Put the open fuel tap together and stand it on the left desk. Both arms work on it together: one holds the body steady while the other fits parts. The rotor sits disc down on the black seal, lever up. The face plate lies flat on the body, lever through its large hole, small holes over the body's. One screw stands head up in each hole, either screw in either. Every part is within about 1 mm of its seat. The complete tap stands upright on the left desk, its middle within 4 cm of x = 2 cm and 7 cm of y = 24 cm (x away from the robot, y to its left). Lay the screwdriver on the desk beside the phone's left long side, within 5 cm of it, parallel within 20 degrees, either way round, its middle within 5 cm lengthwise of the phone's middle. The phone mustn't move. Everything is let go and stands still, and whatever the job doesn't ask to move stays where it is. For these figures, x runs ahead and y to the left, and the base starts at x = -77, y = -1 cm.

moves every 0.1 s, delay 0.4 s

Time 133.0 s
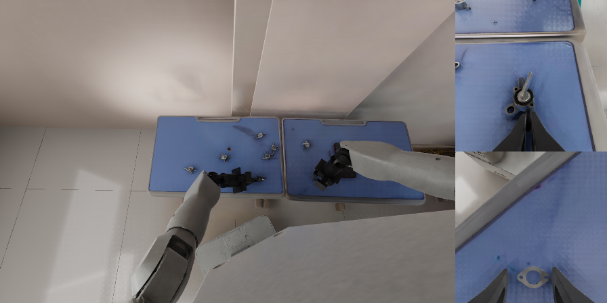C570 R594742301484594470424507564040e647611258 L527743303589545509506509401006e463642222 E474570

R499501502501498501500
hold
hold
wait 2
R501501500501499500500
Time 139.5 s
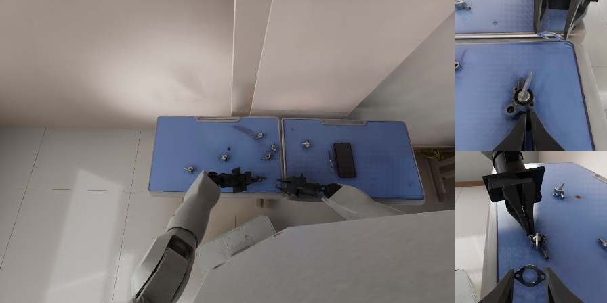C570 R547735297406526522523498597029e621634225 L527743303589545509506509401006e463642222 E474570

R490501498
R494500501
R494499502
R494499502
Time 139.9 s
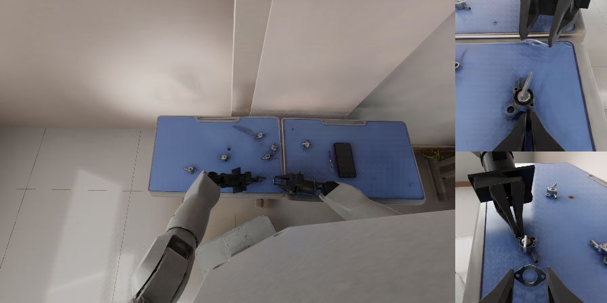C570 R544736302406526525525497597029e617636225 L527743303589545509506509401006e463642222 E474570

R492499502e489504498
R495498501e491503497
R496498499
R498498497
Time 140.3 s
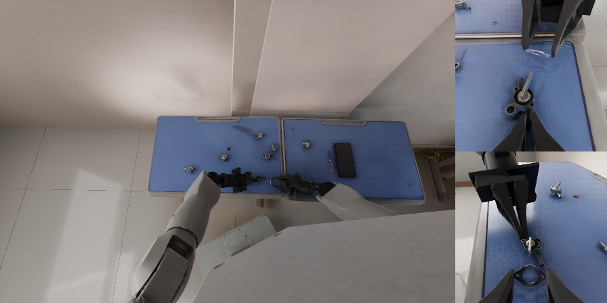C570 R542738301406526524524497597029e615638225 L527743303589545509506509401006e463642222 E474570

R499498498
R500498499
R500497499
R500498500
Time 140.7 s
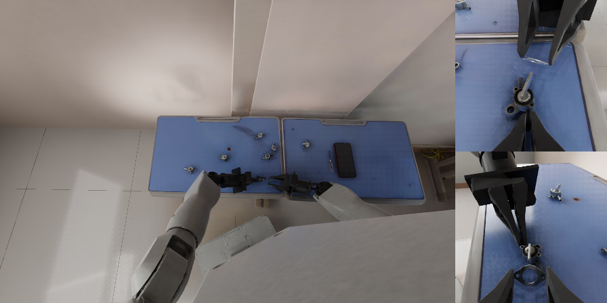C570 R540738302406525525525497597029e612639224 L527743303589545509506509401006e463642222 E474570

hold
hold
hold
R499499501
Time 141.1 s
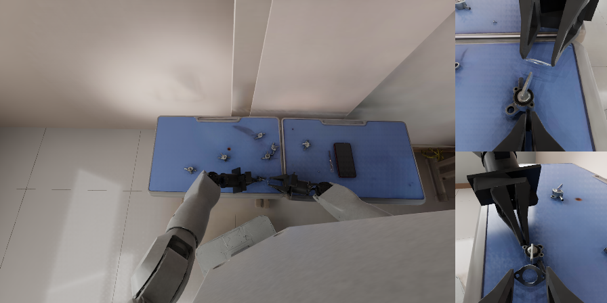C570 R540738301406525524524498597029e612639224 L527743303589545509506509401006e463642222 E474570

R497499502501500500500
R496500502
R496500502501499499500
R497500502
R498499501
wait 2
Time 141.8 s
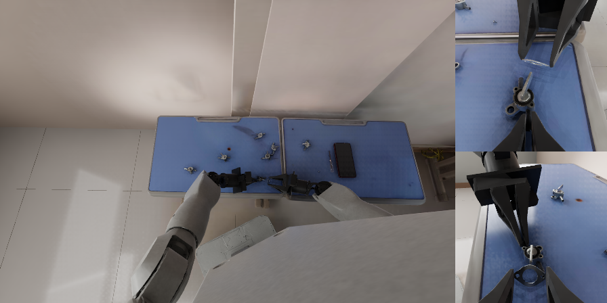C570 R540738302406525523523496597029e612639225 L527743303589545509506509401006e463642222 E474570

R499500500
R498500500
R496500500500501499500
R496500500
R497500499499501500500
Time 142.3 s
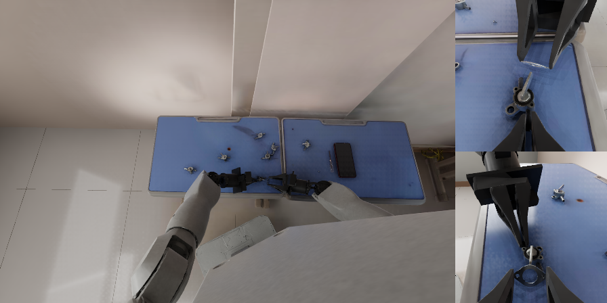C570 R539738302406526523523496597029e612639225 L527743303589545509506509401006e463642222 E474570

R496499499
R497500499
R498499499
hold
